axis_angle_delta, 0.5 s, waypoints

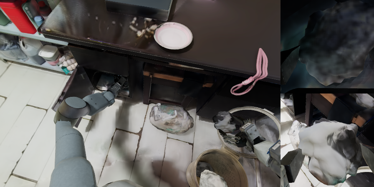R 439 -168 565, 58 57 -58, 80 -53 28, 80. L 709 454 193, 92 3 -39, -15 -90 -42, 93. Camera 111 81 1195, 44 18 -88, 39 -92 0

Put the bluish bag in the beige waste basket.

right position: 0.0 0.0 0.0; rotation: -0.50 -0.39 0.77 0.1; gripper: 4.0
left position: -0.2 0.2 1.1; rotation: 0.80 -0.48 0.37 0.1; gripper: 6.0
